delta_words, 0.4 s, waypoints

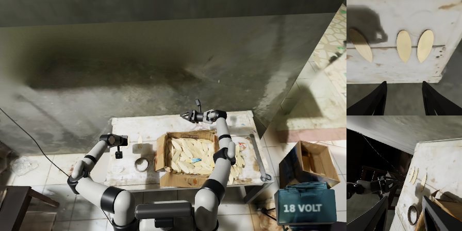R 37 1076 739, -92 27 27, 35 88 33, 42. L -361 1217 643, -1 90 45, -100 0 -2, 43. Camera 1332, -2 82 57, 100 2 0

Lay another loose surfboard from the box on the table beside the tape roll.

R right 0 tipaway 0 open 1 L right 72 up 139 near 29 tipaway 0 open 1
